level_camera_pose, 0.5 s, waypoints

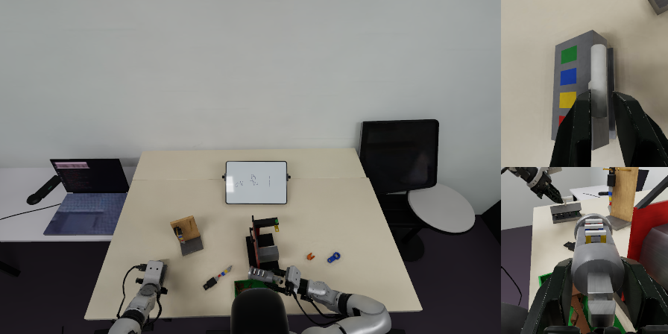R 43 891 287, -96 7 28, 28 3 96, 36. L -358 930 302, -19 74 64, 96 27 -3, 16. Camera 1009, -1 75 67, 100 2 0
R511723322404507528528503596036 L410732326481574564596527497016

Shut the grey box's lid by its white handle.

R511723322404507527527502596000 L417738326482575564597526497016
